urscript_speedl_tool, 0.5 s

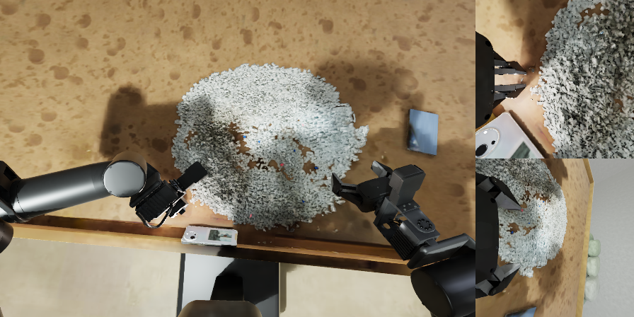R 298 598 95, -23 60 77, 96 2 27, 107. L -181 748 8, -1 100 -1, 67 0 -74, 21. Camera 762, 1 98 19, 100 -1 0

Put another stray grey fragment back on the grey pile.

speedl(in_tool([0.000, 0.000, 0.000, 0.00, 0.00, 0.00]), a=5) # right
rq_move(0) # right
speedl(in_tool([0.000, 0.000, 0.003, 0.00, 0.01, 0.00]), a=5) # left
rq_move(208) # left
